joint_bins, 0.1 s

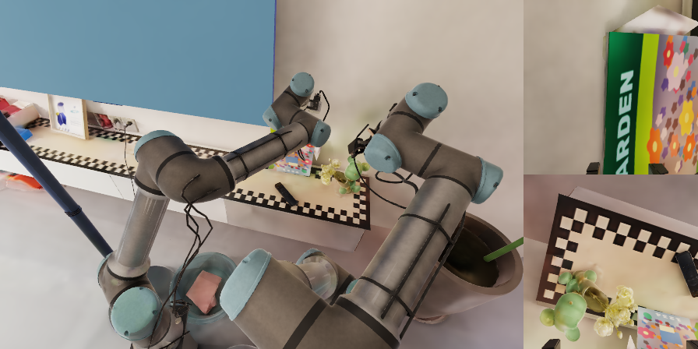R joints 45 -126 112 -95 -71 -42, 374 -366 405, 47 1 -88, -1 100 0, 87. L joints 39 -55 59 -120 -64 240, 716 -184 316, 59 -4 -81, -78 24 -58, 37. Camera -232 -19 951, 70 -2 -72, -3 -100 0

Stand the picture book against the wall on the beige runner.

128 128 128 128 128 128 255 128 128 128 128 128 128 110
